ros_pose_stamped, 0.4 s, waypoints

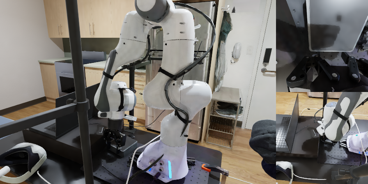R 299 11 31, -2 22 -98, -98 19 6, 65. Camera -149 623 574, 43 -85 -30, -89 -45 0
pose: {position: {x: 0.2994, y: 0.0113, z: 0.0313}, orientation: {x: -0.629, y: 0.770, z: 0.091, w: 0.063}}
gripper: {position: 0.0647}

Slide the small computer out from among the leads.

pose: {position: {x: 0.2853, y: -0.0282, z: 0.0302}, orientation: {x: -0.591, y: 0.799, z: 0.096, w: 0.059}}
gripper: {position: 0.0639}
